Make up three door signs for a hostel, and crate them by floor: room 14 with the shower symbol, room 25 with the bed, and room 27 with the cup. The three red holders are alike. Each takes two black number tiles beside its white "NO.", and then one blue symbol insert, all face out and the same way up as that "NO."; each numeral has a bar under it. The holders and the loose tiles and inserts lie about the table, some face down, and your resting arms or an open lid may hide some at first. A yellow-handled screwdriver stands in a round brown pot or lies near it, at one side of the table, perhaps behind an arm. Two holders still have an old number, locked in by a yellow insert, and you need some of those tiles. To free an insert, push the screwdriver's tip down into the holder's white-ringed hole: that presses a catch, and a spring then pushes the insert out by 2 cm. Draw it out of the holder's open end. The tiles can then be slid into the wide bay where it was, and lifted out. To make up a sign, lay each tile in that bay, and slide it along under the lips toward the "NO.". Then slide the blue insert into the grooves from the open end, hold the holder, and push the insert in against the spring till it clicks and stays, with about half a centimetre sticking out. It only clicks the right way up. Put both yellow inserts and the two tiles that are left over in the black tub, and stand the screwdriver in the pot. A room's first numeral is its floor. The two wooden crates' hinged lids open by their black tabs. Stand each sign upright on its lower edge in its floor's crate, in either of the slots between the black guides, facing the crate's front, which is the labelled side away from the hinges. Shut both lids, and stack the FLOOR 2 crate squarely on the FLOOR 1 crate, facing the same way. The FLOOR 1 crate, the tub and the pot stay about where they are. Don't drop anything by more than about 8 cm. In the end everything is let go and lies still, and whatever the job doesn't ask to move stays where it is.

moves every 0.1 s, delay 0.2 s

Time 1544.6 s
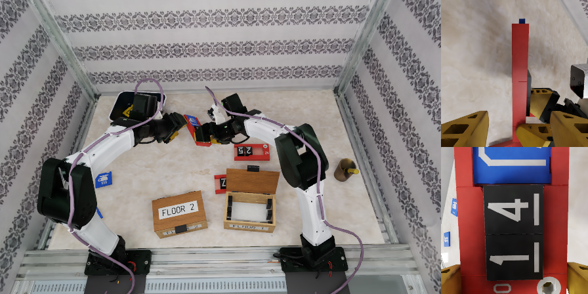C556 R477699387421561507559571539070 L461683390552569551567430526044

hold
L505502505
L510506510501501499500
L513511512
L513511513500501498500
L511506512
L510501512501500498500
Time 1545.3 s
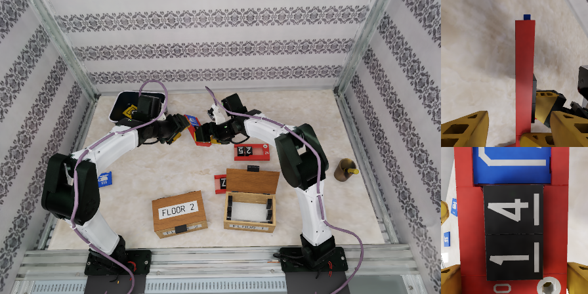C556 R477699387421561507559571539070 L463688391552569550568431525044

L508497510
L508496510
L507494511
L508494511501499498500
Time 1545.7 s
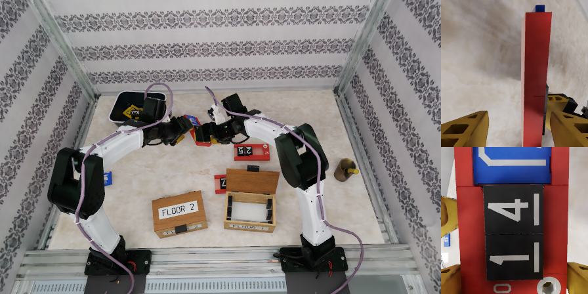C556 R477699387421561507559571539070 L466692392552570548569432525044

L508495511
L507494511
L505493510
L504491509
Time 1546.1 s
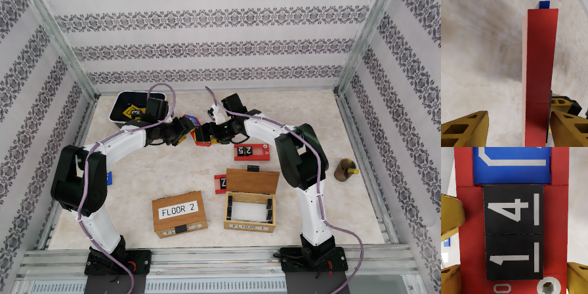C556 R477699387421561507559571539070 L467694393552571547569432525044

L504489509502499498500
L504489509502499498500
L503489508502499498500
L503489508
L503491506
